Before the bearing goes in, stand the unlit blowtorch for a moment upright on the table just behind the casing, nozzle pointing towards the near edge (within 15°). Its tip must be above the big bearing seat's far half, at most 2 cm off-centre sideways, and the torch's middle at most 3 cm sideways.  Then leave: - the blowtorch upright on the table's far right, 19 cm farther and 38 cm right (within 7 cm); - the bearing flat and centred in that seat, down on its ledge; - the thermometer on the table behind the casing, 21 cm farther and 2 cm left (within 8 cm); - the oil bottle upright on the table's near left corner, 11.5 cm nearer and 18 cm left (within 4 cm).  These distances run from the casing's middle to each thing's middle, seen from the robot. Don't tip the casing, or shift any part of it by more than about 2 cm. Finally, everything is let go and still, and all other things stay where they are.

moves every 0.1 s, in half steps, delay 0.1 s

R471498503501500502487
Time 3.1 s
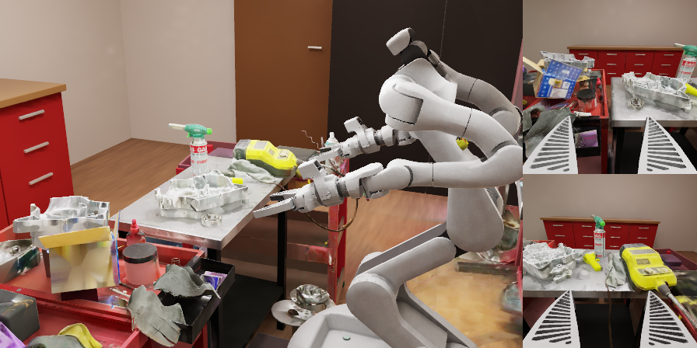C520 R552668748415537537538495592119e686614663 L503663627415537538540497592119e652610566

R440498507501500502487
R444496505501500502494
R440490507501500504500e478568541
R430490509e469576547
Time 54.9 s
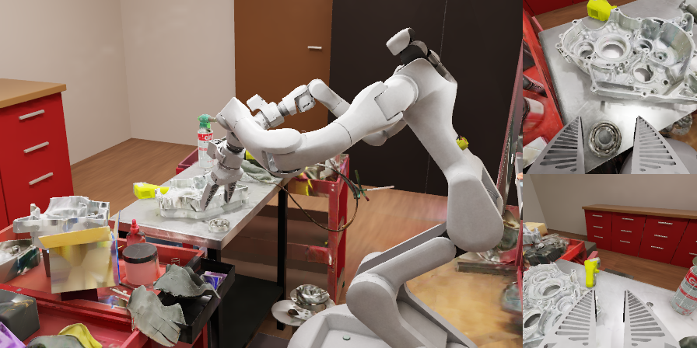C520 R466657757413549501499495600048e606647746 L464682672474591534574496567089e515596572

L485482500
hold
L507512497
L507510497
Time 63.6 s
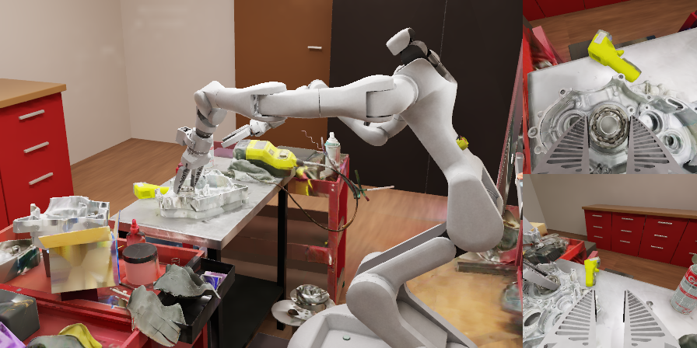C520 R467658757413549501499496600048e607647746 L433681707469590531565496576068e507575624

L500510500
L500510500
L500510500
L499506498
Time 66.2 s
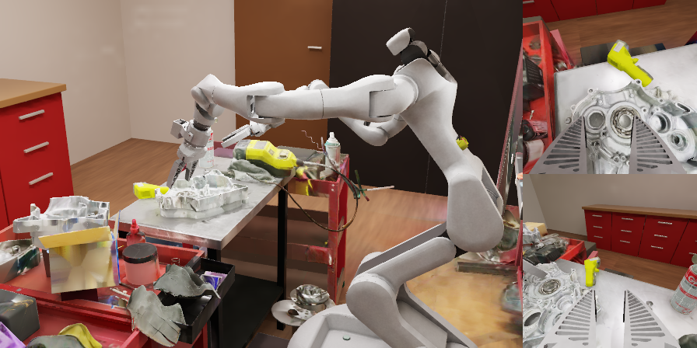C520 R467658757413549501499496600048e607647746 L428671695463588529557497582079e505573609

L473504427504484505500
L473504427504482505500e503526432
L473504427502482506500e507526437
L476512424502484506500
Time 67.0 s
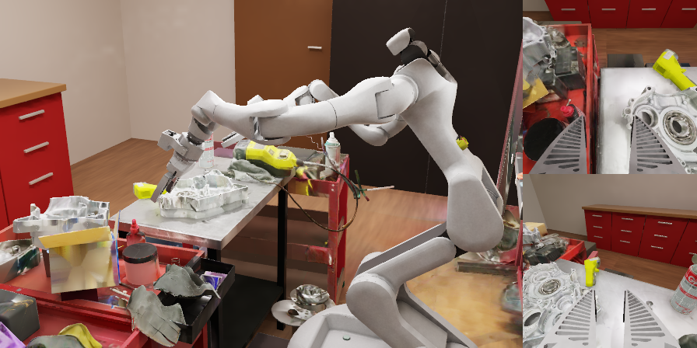C520 R467658757413549501499496600048e607647746 L418673668450583523537496593079e507580586

L472508431500484506500
L481506454500490504500
L488506464501492504500
L487504467501492504500
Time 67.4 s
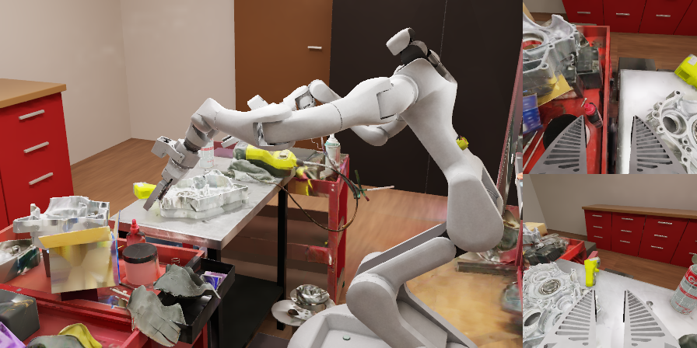C520 R467658757413549501499496600048e607647746 L414674658445581520530497595079e509581580

L487506467501492504500e505494485
L490504474501494502500
L490496480501494502500
L492496486
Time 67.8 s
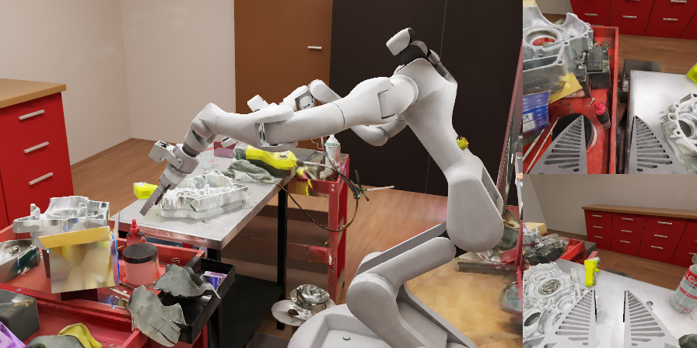C520 R467658757413549501499496600048e607647746 L412675653443581517526497597079e510581578

L494502485501496502500
L497502488
L497504488
L496502489501498502500
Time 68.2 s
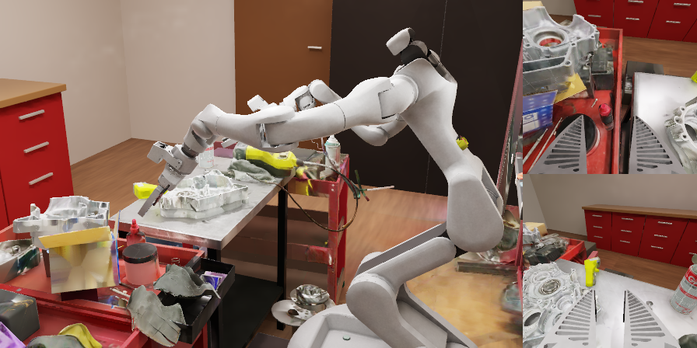C520 R467658757413549501499496600048e607647746 L411675651443580517524497597079e510581577

L496502489
L496502491
L498500494
Le499490503
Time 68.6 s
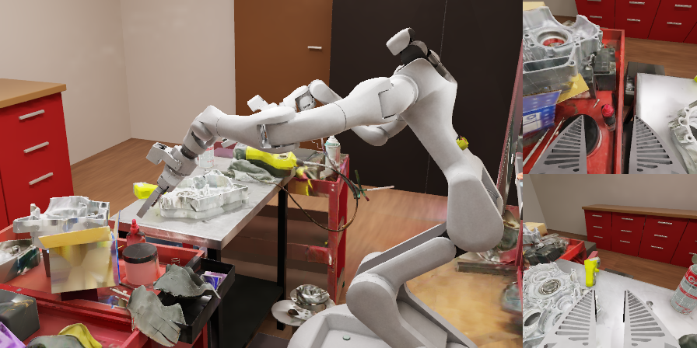C520 R467658757413549501499496600048e607647746 L411676649442580517523497597079e511581576

Le499490503
L497492503
L497494503
hold
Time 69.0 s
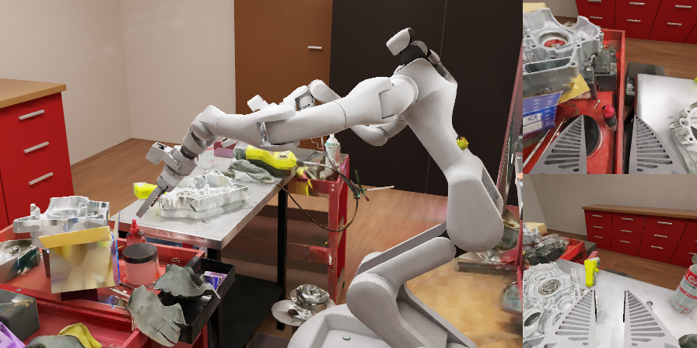C520 R467658757413549501499496600048e607647746 L410675649442580516523497597079e511580576

hold
hold
hold
hold
L486526503500498500483
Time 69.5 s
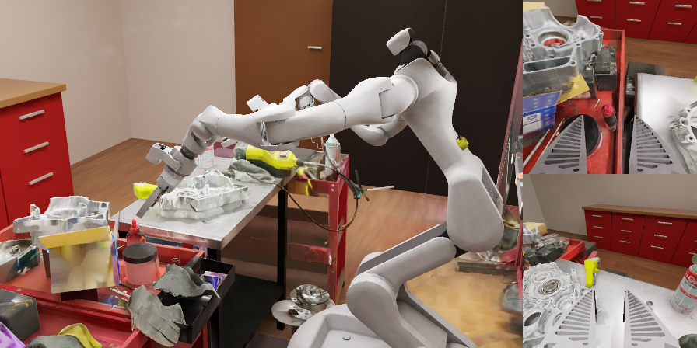C520 R467658757413549501499496600048e607647746 L410676649442580516523497597079e510581578

L474554504500498500483
L471566507498500501491
L483546505
L486536508
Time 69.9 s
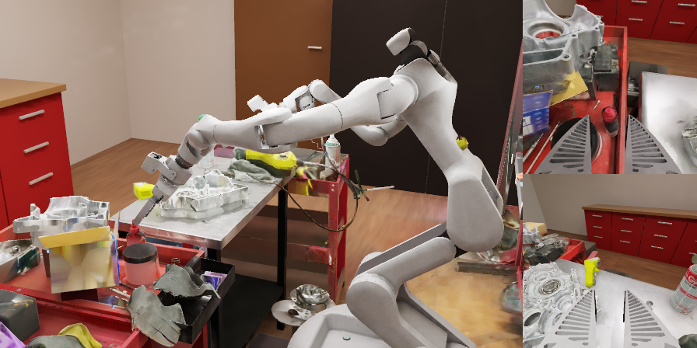C520 R467658757413549501499496600048e607647746 L406684649441579516522497597060e509583582

L484534504
L486534503
L488528503
L491524504
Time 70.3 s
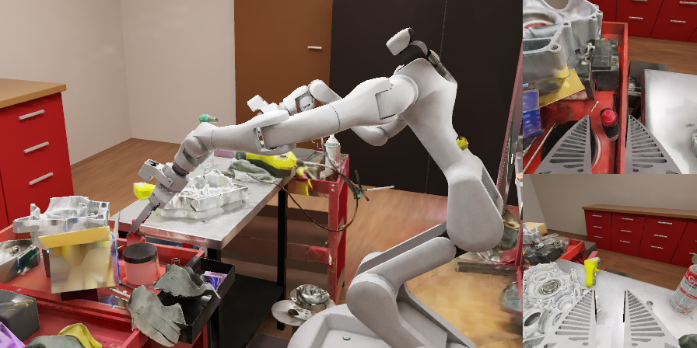C520 R467658757413549501499496600048e607647746 L403690650441579516522497597060e507586586

L493520503
L494516502
L496514500
L496514500
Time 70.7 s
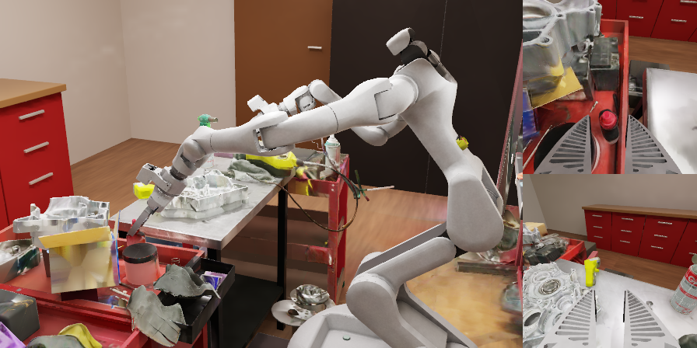C520 R467658757413549501499496600048e607647746 L401693651441579516522497597060e507587589

L496514500
L496512501
L498510501
L498508501
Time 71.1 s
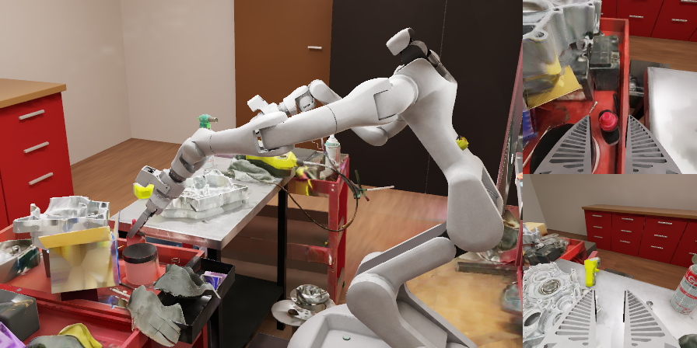C520 R467658757413549501499496600048e607647746 L400695651441579516522497597060e506588591

L499504498
hold
hold
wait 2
L502502499500500500460
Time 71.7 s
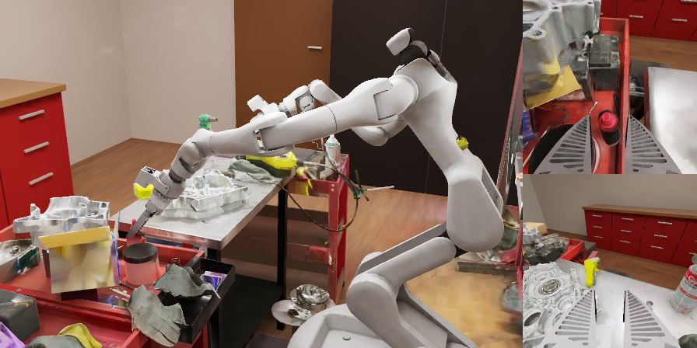C520 R467658757413549501499496600048e607647746 L400695651441579516522497597060e506588591

L500502500500500500460
L499500498500500500460
L499500498500500500468
L500500500500500500468
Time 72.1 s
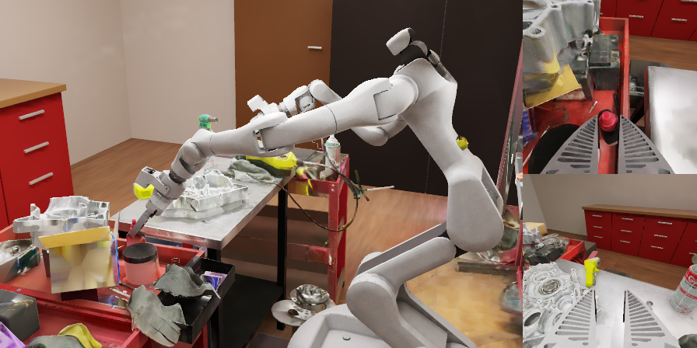C520 R467658757413549501499496600048e607647746 L400696651441579516523497597032e507588591

L500500500500500500468
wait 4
L500466496
L503432490
L496392491
L495376493
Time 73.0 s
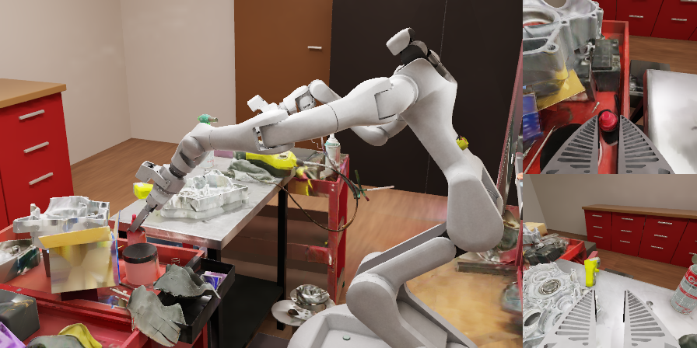C520 R467658757413549501499496600048e607647746 L401686649442580516523498597032e507584587

L504370499
L516372502501504502490e514462460
L540418508501510502490e519482451
L564472509500514500490
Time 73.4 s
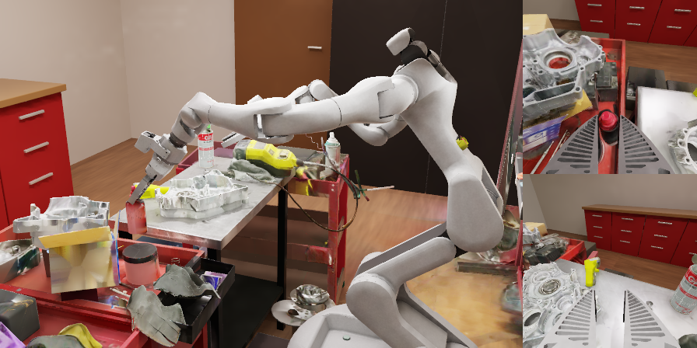C520 R467658757413549501499496600048e607647746 L404663650441579518526497597032e510577579

L578498507499514498490
L549492504502508499490
L548492507502508499490
L561494512502512499490
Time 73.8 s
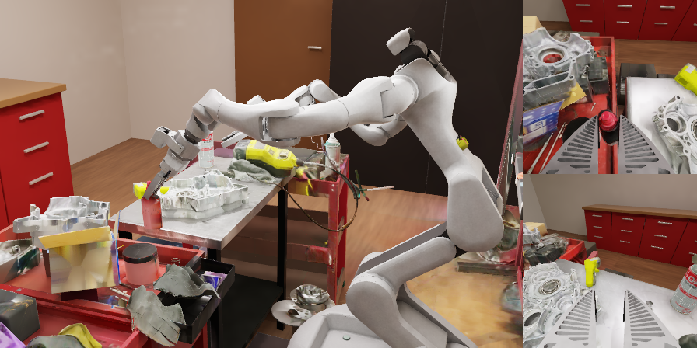C520 R467658757413549501499496600048e607647746 L417663651444580522533497594032e514576571

L573496516500514500490
L551496508500510500490
L551494508502510499490
L563494511502512499490
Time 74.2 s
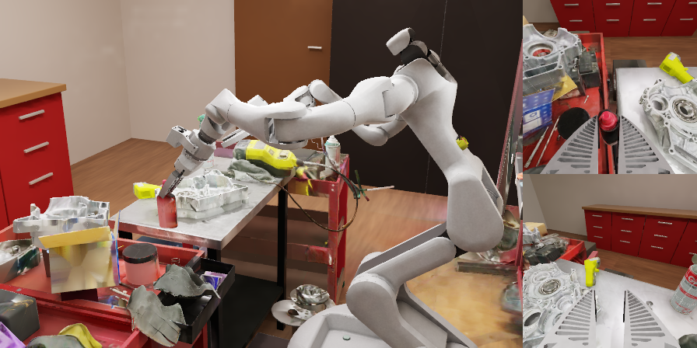C520 R467658757413549501499496600048e607647746 L427663653446580526540498591032e517576565

L575496515502514499490
L551496510501510502490
L551494508501510502490
L561494512500512500490
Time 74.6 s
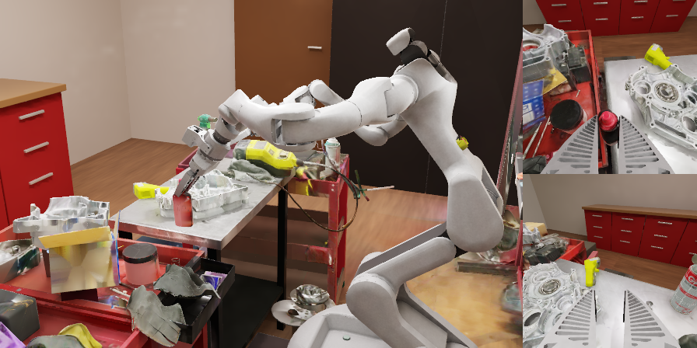C520 R467658757413549501499496600048e607647746 L441663655448580531549498587032e522575559

L568494514502514499490
L551494510502510499490
L539506506500508500490
L531514507500506500490
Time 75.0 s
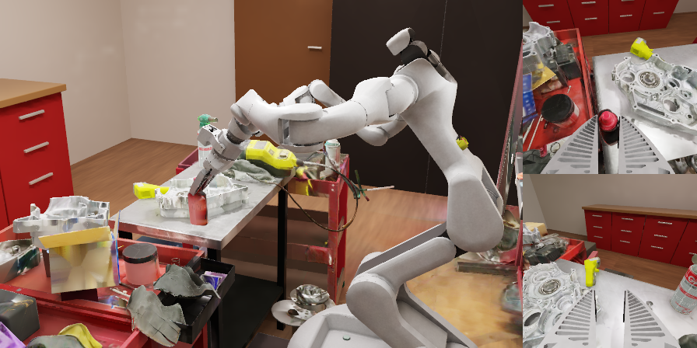C520 R467658757413549501499496600048e607647746 L452663657451580535556497583032e525575555

L529518508502506499490
L526516505
L520514503500504500490
L516510502
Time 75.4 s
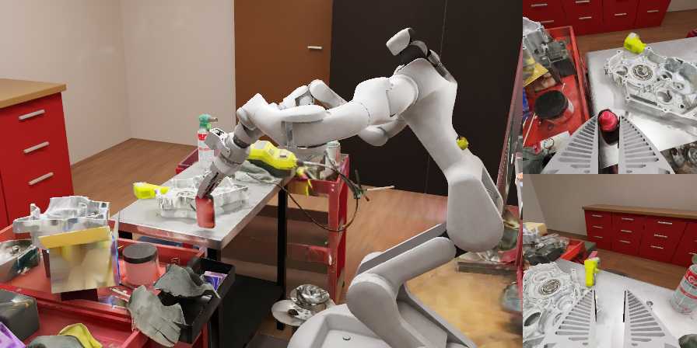C520 R467658757413549501499496600048e607647746 L456666658452580537558497581032e526575554

L514508503
L510506504
L505504502501502502490
L503504501
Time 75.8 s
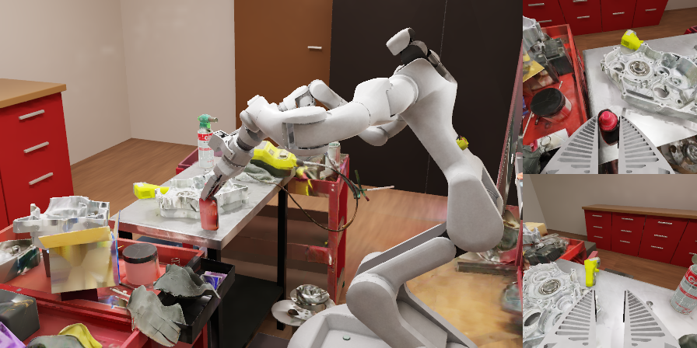C520 R467658757413549501499496600048e607647746 L459667659453580538559497580032e527576554

L502508499
L501510502
L501508502
hold
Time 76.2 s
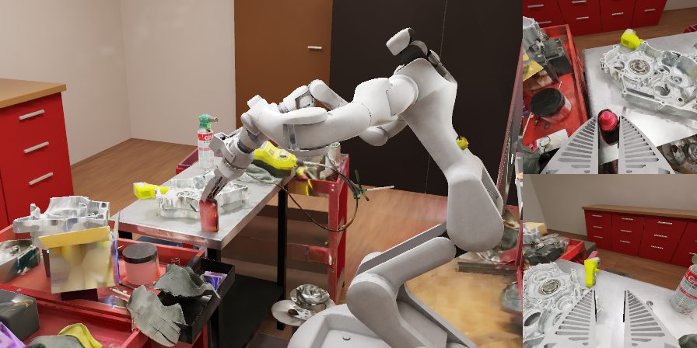C520 R467658757413549501499496600048e607647746 L459669658453579538560497580032e527576553

hold
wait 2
L499498503500500500540
L499498503500500500540
L500498500500500500540
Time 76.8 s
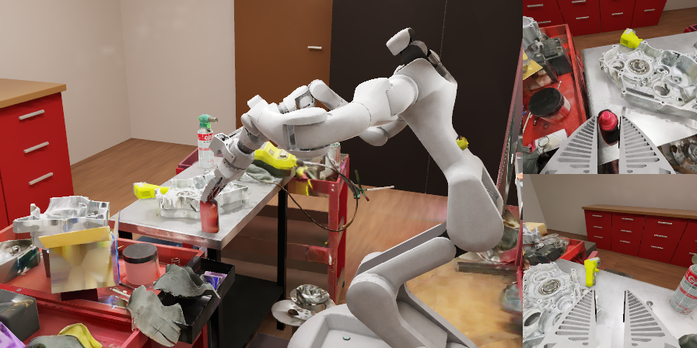C520 R467658757413549501499496600048e607647746 L459669659453579538560497580062e527576554

L499498498500500500528
L499500498500500500519
L500500500500500500510
hold
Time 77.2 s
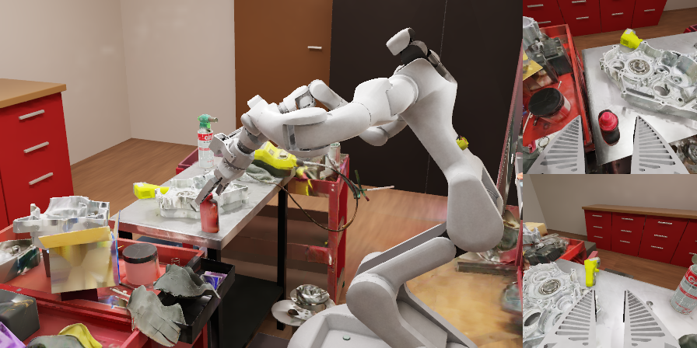C520 R467658757413549501499496600048e607647746 L459669659453579538560497580088e527576554

hold
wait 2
L507478495
L511456491
L516432485
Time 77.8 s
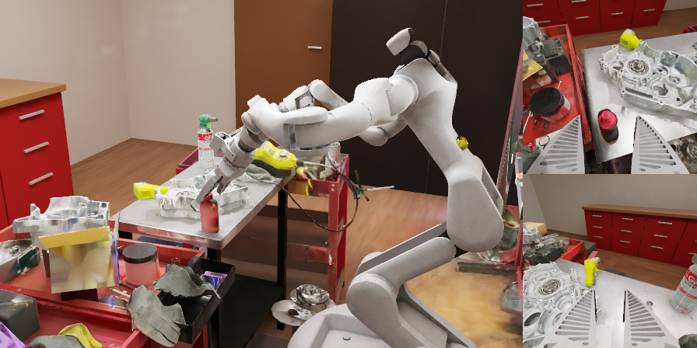C520 R467658757413549501499496600048e607647746 L460666658453580538560497580089e529574552

L519422484
L519416482
L519414482
L508446488
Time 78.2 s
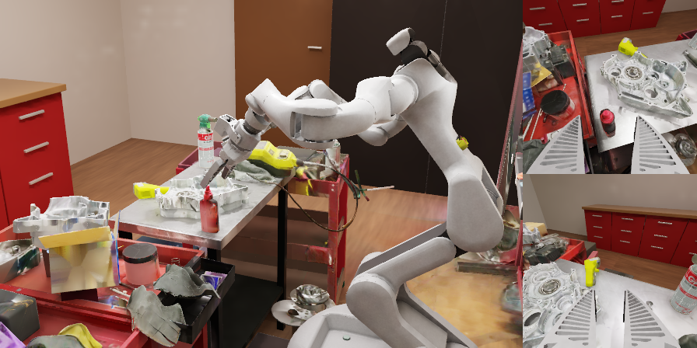C520 R467658757413549501499496600048e607647746 L465652656453580538560496580089e533570549

L500478494
hold
hold
hold
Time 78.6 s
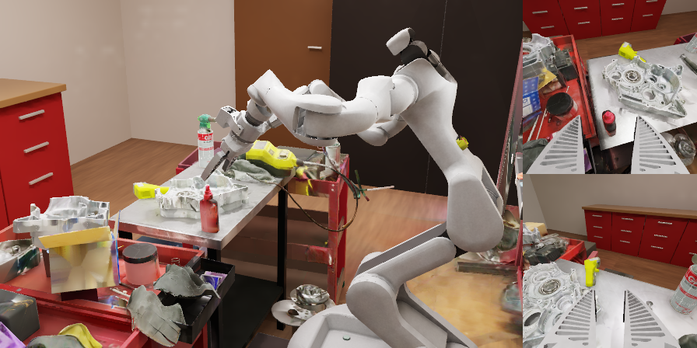C520 R467658757413549501499496600048e607647746 L465647654453579538560497580089e535568548

hold
hold
hold
hold
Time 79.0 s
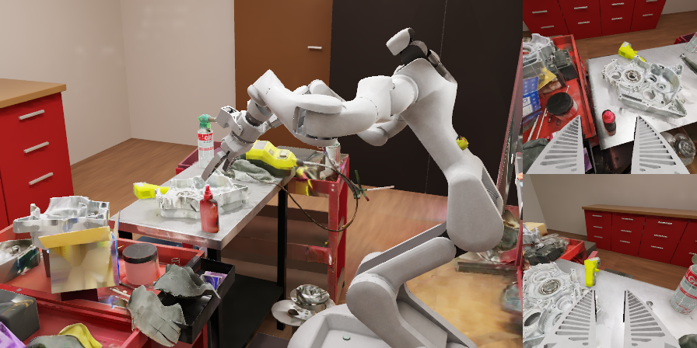C520 R467658757413549501499496600048e607647746 L465647654453579538560497580089e535568548

hold
hold
hold
hold
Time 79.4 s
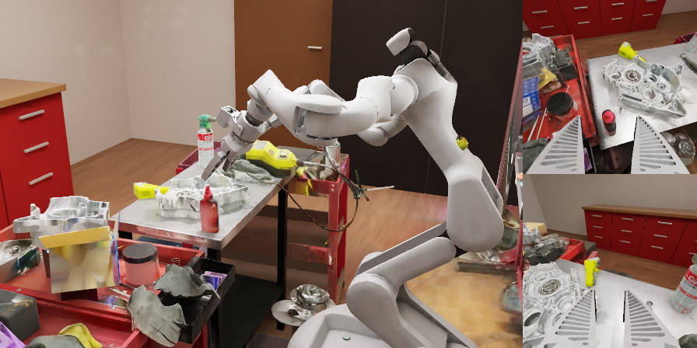C520 R467658757413549501499496600048e607647746 L465647654453579538560497580089e535568548

hold
hold
hold
hold
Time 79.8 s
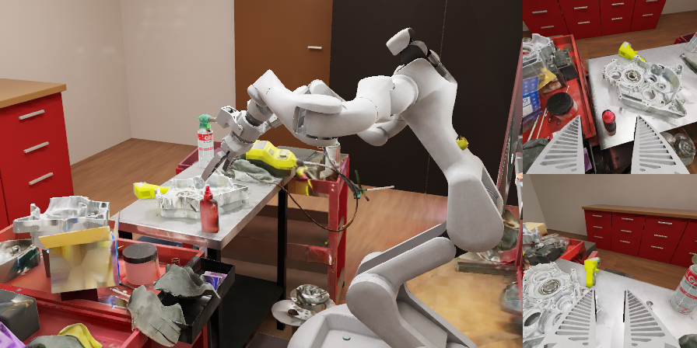C520 R467658757413549501499496600048e607647746 L465647654453579538560497580089e535568548

done
